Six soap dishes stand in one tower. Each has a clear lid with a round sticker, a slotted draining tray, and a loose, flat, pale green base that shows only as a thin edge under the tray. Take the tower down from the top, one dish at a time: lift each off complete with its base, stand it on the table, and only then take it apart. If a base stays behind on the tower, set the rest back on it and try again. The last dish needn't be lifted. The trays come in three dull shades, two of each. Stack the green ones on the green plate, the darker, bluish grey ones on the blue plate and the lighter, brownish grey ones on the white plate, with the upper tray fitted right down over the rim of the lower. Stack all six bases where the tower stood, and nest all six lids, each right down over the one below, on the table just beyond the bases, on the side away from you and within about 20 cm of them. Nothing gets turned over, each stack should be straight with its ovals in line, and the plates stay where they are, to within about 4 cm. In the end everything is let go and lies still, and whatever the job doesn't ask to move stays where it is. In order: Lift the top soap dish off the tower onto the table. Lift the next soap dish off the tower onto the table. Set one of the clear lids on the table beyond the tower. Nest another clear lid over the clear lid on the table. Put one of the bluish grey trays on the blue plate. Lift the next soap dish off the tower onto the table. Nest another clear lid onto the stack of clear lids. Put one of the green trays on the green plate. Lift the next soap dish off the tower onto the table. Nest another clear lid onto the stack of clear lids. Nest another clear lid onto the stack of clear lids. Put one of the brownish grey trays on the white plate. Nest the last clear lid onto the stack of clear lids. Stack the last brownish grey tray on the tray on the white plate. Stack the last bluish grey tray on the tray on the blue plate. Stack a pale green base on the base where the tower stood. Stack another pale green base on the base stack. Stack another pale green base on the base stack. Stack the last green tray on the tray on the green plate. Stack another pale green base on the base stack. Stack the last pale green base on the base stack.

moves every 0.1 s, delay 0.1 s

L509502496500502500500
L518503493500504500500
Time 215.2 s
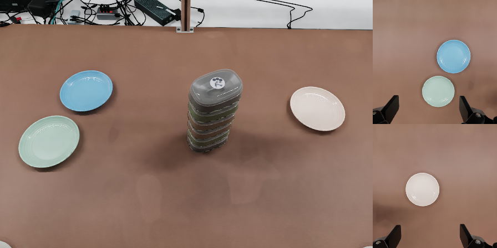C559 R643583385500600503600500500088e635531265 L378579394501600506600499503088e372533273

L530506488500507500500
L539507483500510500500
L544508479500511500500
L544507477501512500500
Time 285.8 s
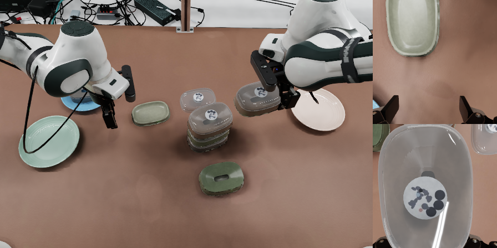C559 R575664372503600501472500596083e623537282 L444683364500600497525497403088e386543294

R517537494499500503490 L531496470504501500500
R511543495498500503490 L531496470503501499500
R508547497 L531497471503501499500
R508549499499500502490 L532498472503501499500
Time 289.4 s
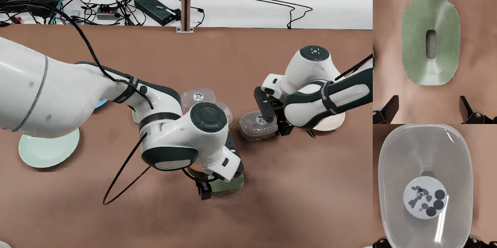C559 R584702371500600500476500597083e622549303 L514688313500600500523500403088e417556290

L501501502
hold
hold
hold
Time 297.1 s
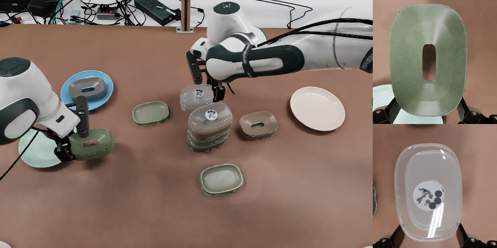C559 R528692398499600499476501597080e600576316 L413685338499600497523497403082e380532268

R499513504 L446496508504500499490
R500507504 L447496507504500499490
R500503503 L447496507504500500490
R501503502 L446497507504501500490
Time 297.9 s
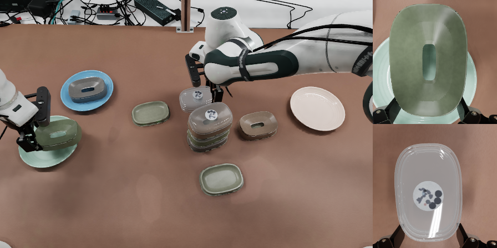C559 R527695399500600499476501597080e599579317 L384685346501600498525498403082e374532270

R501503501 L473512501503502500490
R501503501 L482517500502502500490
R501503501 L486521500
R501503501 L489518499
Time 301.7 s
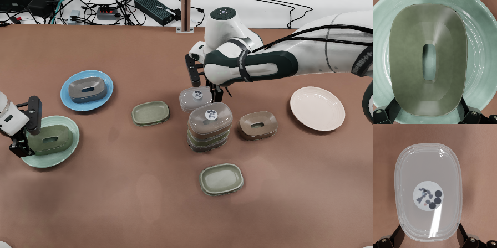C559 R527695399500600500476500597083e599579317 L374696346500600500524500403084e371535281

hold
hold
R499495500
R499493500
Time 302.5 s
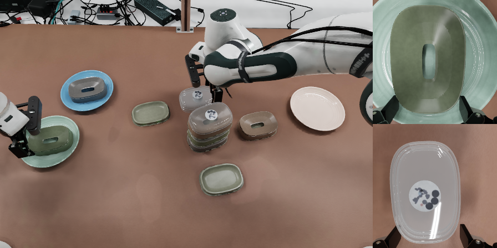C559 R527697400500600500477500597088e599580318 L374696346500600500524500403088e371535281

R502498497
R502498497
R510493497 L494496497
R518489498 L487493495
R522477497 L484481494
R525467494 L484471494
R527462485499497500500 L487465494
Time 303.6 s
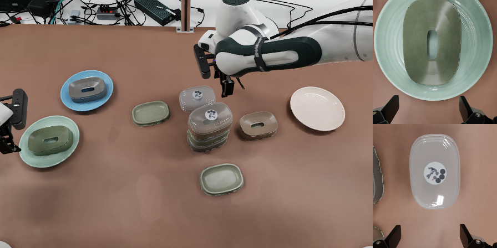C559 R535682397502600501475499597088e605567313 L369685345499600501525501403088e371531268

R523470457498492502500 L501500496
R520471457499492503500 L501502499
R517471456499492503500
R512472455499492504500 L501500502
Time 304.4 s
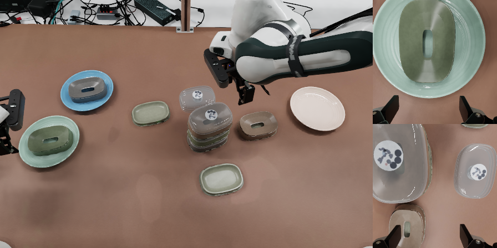C559 R543665377504600501463500593088e613547297 L369684343500600500524500403088e371531265

R500491479498496505500 L501500503
R500492482498496505500 L501500503
R500493486499497505500 L501501502
R499494487499497505500
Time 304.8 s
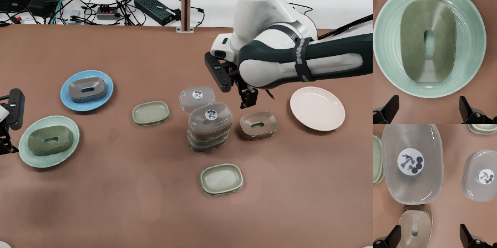C559 R543662372504600501461501592088e614544292 L369684344500600500524500403088e371531265

R499494488499498505500 L501502500
R498494488499498505500 L501502500
R498493488499497505500 L501502500
R498493488499497505500 L501502500
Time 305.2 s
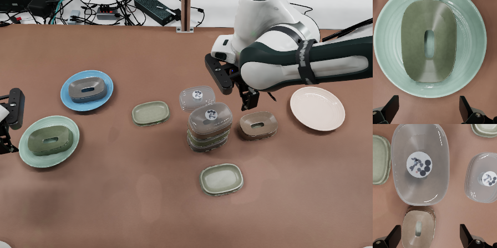C559 R543661369504600501460501592088e615542290 L369684344500600500524500403088e371531265

R499494490499498505500
R499496493499498505500
R499497495499498505500
R499498496499499505500
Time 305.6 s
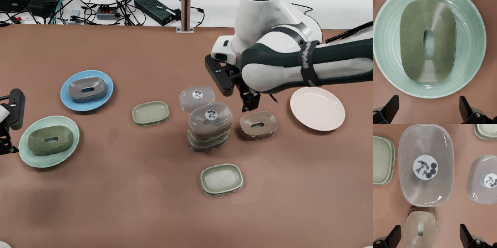C559 R543660367504600501459501591088e615541288 L369684344500600500524500403088e371531266

R498499497499499505500
R498499497499499505500
R499498498499499504500
R500498498
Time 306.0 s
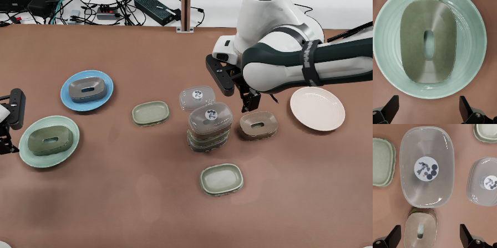C559 R543660367501600500458500591088e616541288 L369684344500600500524500403088e371531266

R500498498
hold
hold
hold
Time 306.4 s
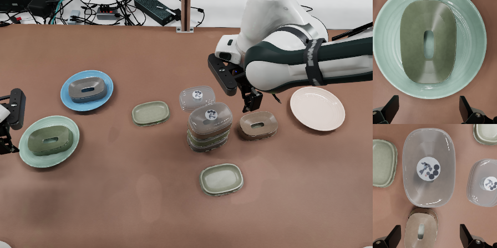C559 R543659366500600500458500591088e616540287 L369684344500600500524500403088e371531266

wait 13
R498512501
R496524501
R494536500
R493543500
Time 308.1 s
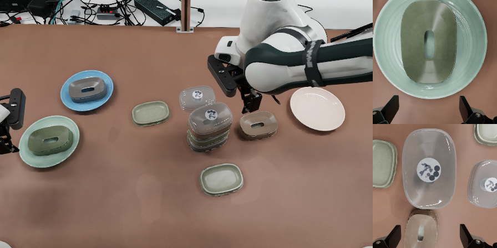C559 R542661366499600500458500591088e616541288 L369684344500600500524500403088e371531266

R494537501
R495533502502501498500
R496527503503501497500
R497520503503502497500
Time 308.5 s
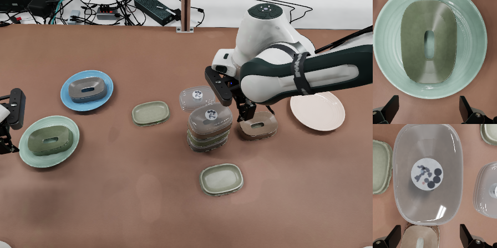C559 R541671365497600497458501591088e614544293 L369684344500600500524500403088e371531266

R496517501503501497500
R495514500503501497500
R496512500504501497500
R497509501504501497500
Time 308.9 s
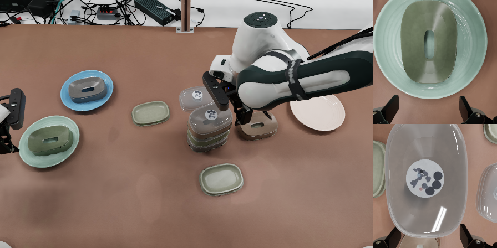C559 R540676364497600497459502591088e613546295 L369684344500600500524500403088e371531266

R499507502503500497500
R500505503503500497500
R501505504503500497500
R501505504503500497500
R501505504503500497500
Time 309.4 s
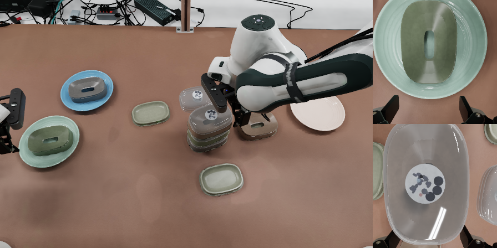C559 R539677364498600497459501591088e613546296 L369684344500600500524500403088e371531266

R497505502503501497500
R493504499
R492502499
R492500499
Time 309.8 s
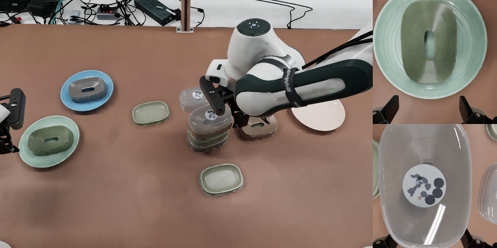C559 R538678363500600500459500591088e612547296 L369684344500600500524500403088e371531266

R492499500
R494499501
R495499503
R497499503
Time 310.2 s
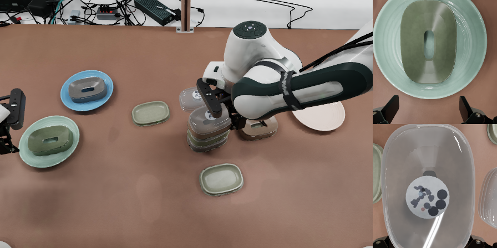C559 R537678362500600500459500591088e611547295 L369685344500600500524500403088e371531266

R498499504
R498499504
R498499504
R498500503
R498500502
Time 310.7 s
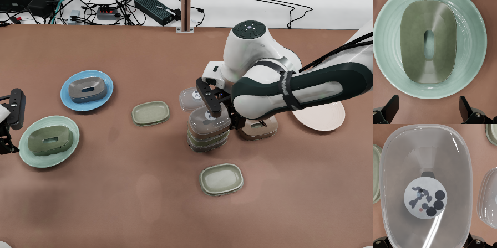C559 R536678363500600500459500591088e611547296 L369685344500600500524500403088e371531266

hold
hold
hold
hold
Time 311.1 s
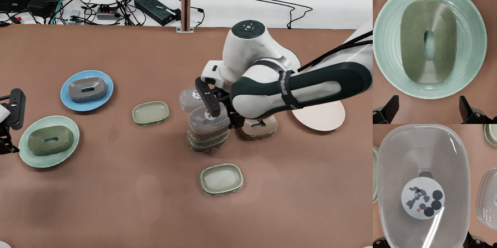C559 R536678363500600500459500591088e611548296 L369685344500600500524500403088e371531266

hold
hold
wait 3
R501500500500500500486 L509498501
R501500500500499500486 L519496501
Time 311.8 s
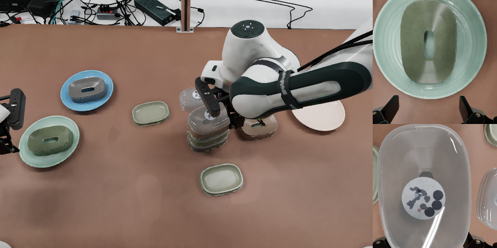C559 R536678363500600500459500591088e611548296 L369685344500600500524500403088e371531266

R501500500500499500486 L532493501500499500500
R501500499500499500491 L541490501
R502491498500500501491 L546488502500498500500
R503481497500500501491 L547486502
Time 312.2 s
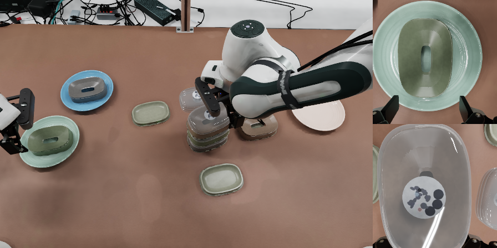C559 R536678363501600500459500591083e611548296 L377684344500600501525500403088e373531266

R509475504 L546485502499498500500
R515468510 L546485502
R523473520499502501490 L546485503498498500500
R528481526499502501490 L546486503498497500500
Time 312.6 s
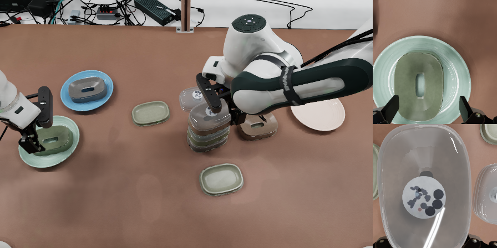C559 R538674365502600501460499592083e612547295 L391682344500600502526501404088e375531264

R531490529498503502490 L546487503498497500500
R531496531498503503490 L547488503
R530500531498503503490 L547489503
R527501531497502503490 L548490503498498500500
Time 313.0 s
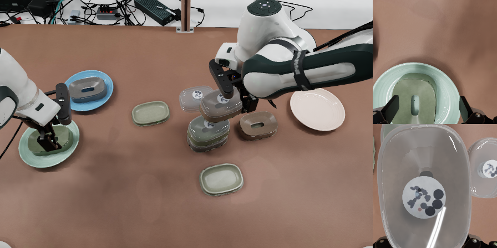C559 R548671375503600502465499594083e615546296 L405679344500600502529502404088e378531263

R524504532497502504490 L549491503498498500500
R523506532497502504490 L550493504497498500500
R522509533497503504490 L550496504497498500500
R522512533497503504490 L550498505496498501500
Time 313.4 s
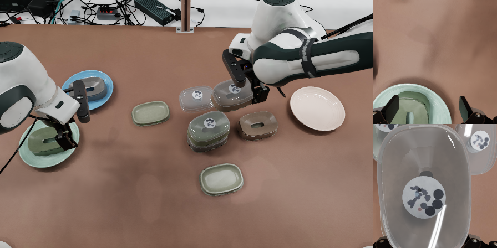C559 R558672385503600503469499595083e617548299 L419675344501600504531503405088e380531263

R520517532497503504490 L550499506496498501500
R519521531497502504490 L550500507496498501500
R517526529497502504490 L549500508497499501500
R516529528498502504490 L549501508497499502500
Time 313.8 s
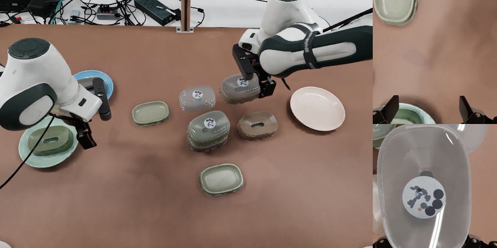C559 R566677394503600501473500596083e619552305 L433673344502600503534502406088e382532266

R515532528499502504490 L549501508497499502500
R514533529500502504490 L549501508497499502500
R513534528500502504490 L550501508497499502500
R512535527501502504490 L549501508497499502500
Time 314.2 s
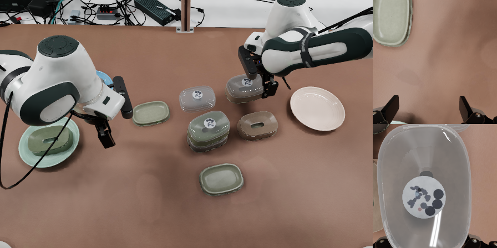C559 R572687400503600499478501598083e619558311 L447672344502600502536502407088e385533271

R508532522501501503490 L549501509497499502500
R504529518501500503490 L549502509498499502500
R500523512501498503490 L550502510498499502500
R498518509501498503490 L550503509498499502500
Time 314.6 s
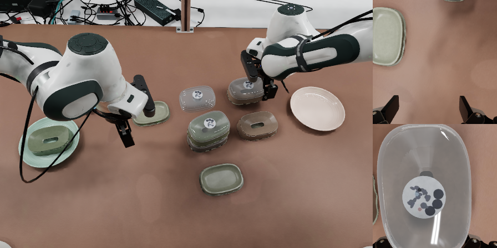C559 R576697405503600499481502598083e619565317 L461671344502600502537501407088e389536277

R498513506502498503490 L550503510498499502500
R499509505502498503490 L550503510498498502500
R499505505502498502490 L549503511498498502500
R500502504502498502490 L549504511498498502500
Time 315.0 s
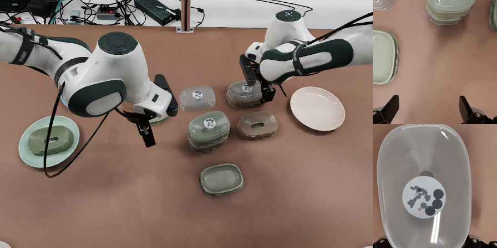C559 R576701405502600498481502598083e619568319 L475671344502600502539501408088e394539283

R500500504501498502490 L548504512498498503500
R499500504501498502490 L545505513499499503500
R499500504501498502490 L535505513499499503500
R499500504501498502490 L529506514
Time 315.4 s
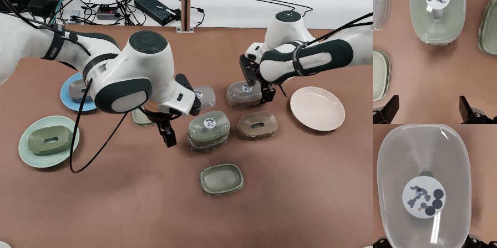C559 R576702405502600499481502598083e619568319 L489670344502600501540500408088e400544288

R499500504501498502490 L523505514
R500500503 L519505514
R500501502 L516504514500499503500
L512504513
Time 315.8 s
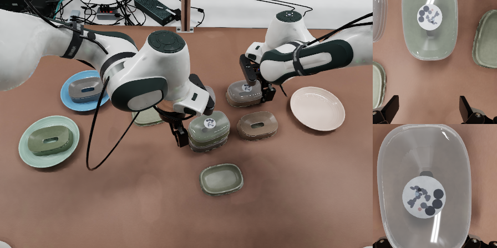C559 R576702406501600500479500598083e619568319 L496671344502600500541499409088e403547291

L510504512
R498500499 L509504512
R497499499 L509504512500499502500
R497499499 L509504512
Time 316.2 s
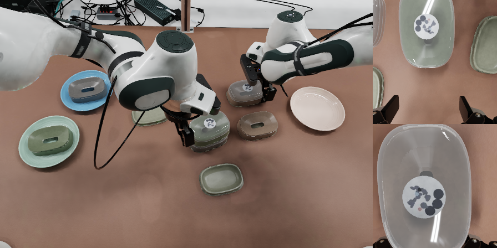C559 R576702407501600500479500598083e620568319 L500671344502600500541499409088e405549292

R498499499 L508504512
L505504512500499503500
L503504512500499503500
L501504512500499503500
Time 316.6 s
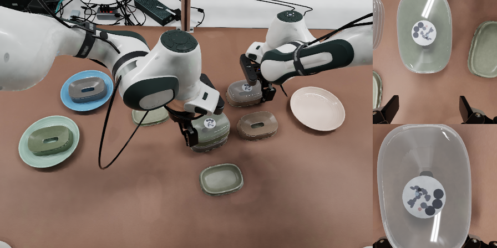C559 R575702407501600500479500598083e620568319 L502671344503600500542499409088e407550293

L499504512500499503500
L499504512500500503500
L499503512501500503500
L500503510
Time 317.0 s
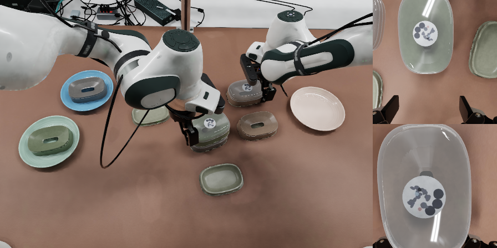C559 R576702407500600500479500598083e620568319 L502671345501600500542499409088e407551294

L501503507
L501502503
hold
hold
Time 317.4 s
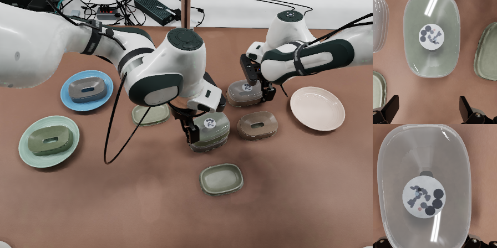C559 R576702407500600500479500598083e620568319 L503672347500600500542500409088e408553295

L499498499
L499498498
L498498498
L498498498
L498498498
L498498498
L498498498
L498498499
L498498499
L498498499
L497499499
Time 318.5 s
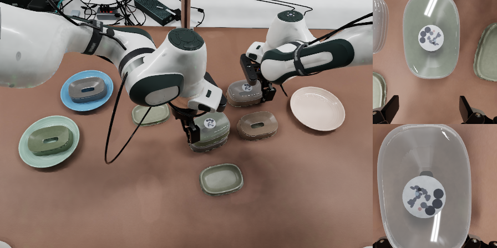C559 R575702406500600500479500598083e620568319 L503672347500600500542500409088e408553296

L497499499
L497500499
L498501499
L498501499
